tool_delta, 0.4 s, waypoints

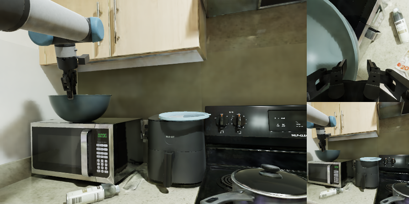R -342 -45 855, -4 93 38, 9 38 -92, 41. Camera 368, 0 0 100, 100 2 0

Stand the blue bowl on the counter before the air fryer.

R500499517493501502493
